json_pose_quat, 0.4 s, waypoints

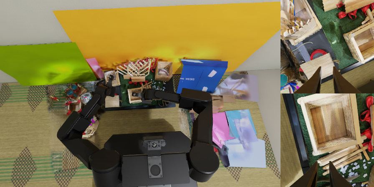R 444 2 112, 24 17 -96, 96 -15 21, 18. L 491 227 164, 35 -24 -91, -40 -91 9, 19. Camera 58 57 1240, 35 -2 -94, -6 -100 0
{"right": {"position": [0.444, 0.002, 0.112], "rotation": [0.016, 0.745, 0.650, 0.147], "gripper": 0.018}, "left": {"position": [0.491, 0.227, 0.164], "rotation": [0.087, 0.957, -0.190, 0.199], "gripper": 0.019}}

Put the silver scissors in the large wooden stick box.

{"right": {"position": [0.433, -0.036, 0.099], "rotation": [0.002, 0.812, 0.541, 0.218], "gripper": 0.023}, "left": {"position": [0.518, 0.164, 0.156], "rotation": [0.071, 0.979, -0.110, 0.159]}}
